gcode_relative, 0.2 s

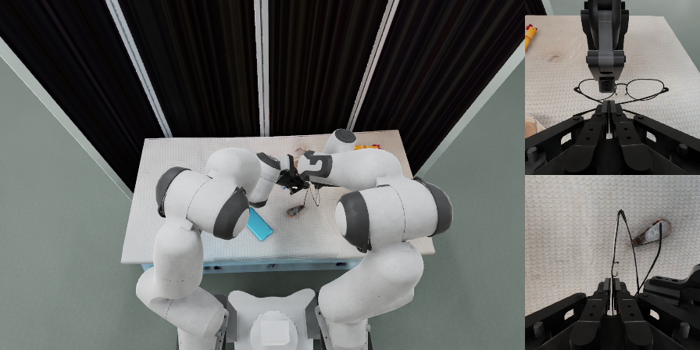R 457 -210 120, -1 13 -99, 1 99 13, 4. L 456 -154 126, -3 -78 -63, -100 3 2, 1. Camera -134 13 1240, 50 0 -87, -3 -100 -2

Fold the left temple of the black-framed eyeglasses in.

T1 G91 G1 X0.0 Y0.0 Z0.0 A0.0 B0.0 C0.0 S0.2
T2 G91 G1 X-5.9 Y-8.4 Z-1.2 A0.0 B0.0 C0.0 S0.0
